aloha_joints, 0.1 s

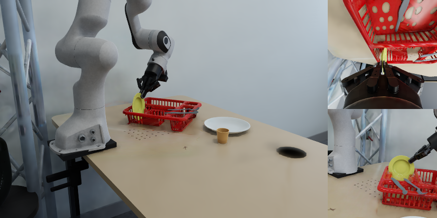R joints 21 19 2 -124 1 98 -47, 327 149 119, -66 -25 -71, 41 -91 -5, 4. Camera -446 -1062 480, 57 77 -29, 80 -60 0
[0.366, 0.328, 0.041, -2.171, 0.017, 1.716, -0.823, 0.05]

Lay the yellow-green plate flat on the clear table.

[0.368, 0.245, 0.047, -2.155, 0.031, 1.612, -0.814, 0.00]
